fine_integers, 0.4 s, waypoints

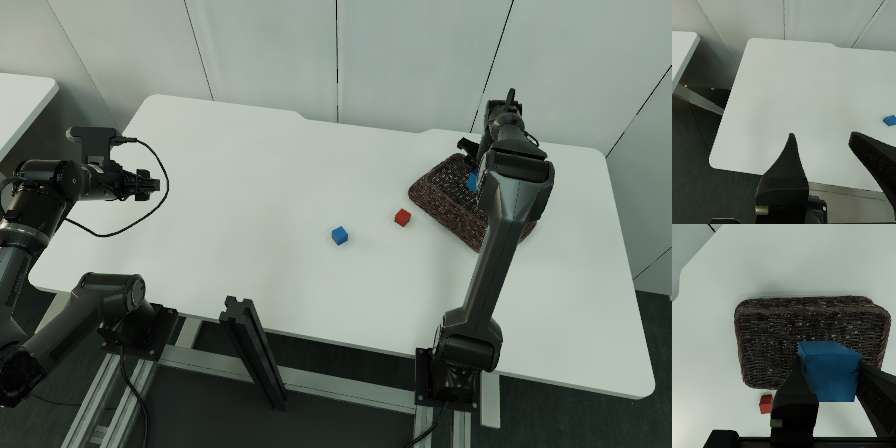R 457 -375 119, 14 -11 -98, -63 -77 -1, 50. L 187 328 285, 63 7 -78, 11 -99 0, 69. Camera -279 -140 915, 57 10 -82, 16 -99 -1
45699,-37488,11925,28977,-10378,2597,4956,18736,32836,28508,-29195,-1566,-10334,6926

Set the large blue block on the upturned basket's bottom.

46059,-37504,10027,29059,-10310,2538,737,18723,32905,28508,-29186,-1568,-10324,6973
